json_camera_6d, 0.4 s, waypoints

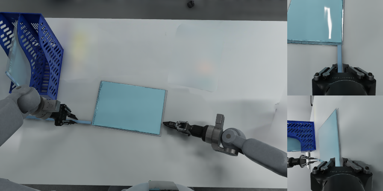R 98 124 1249, -87 -17 46, 37 40 84, 19. L -296 112 1250, 42 32 85, -9 95 -31, 15. Camera 1249, 0 -30 -96
{"right": {"position": [0.098, 0.124, 1.249], "rotation": [0.328, -0.902, 0.281, 0.369, 0.396, 0.840], "gripper": 0.019}, "left": {"position": [-0.296, 0.112, 1.250], "rotation": [0.904, -0.047, -0.425, -0.094, 0.948, -0.305], "gripper": 0.015}}

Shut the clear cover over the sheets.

{"right": {"position": [0.085, 0.123, 1.252], "rotation": [0.329, -0.901, 0.283, 0.366, 0.398, 0.841], "gripper": 0.020}, "left": {"position": [-0.294, 0.113, 1.250], "rotation": [0.904, -0.047, -0.425, -0.094, 0.947, -0.306], "gripper": 0.000}}
